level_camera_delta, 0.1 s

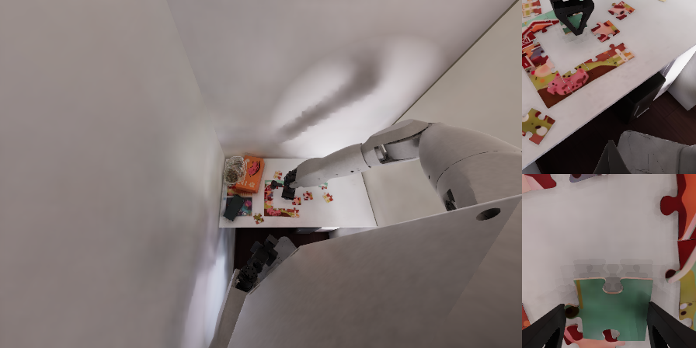R 152 943 324, -2 100 -3, 24 3 97, 55. L 47 801 59, 47 63 62, 79 1 -61, 0. Base. Head -38 65. Camera 983, 0 90 44, 100 0 0

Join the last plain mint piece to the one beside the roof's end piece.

R533489534502497498495 L500500500500500500500 B500500500 E500500
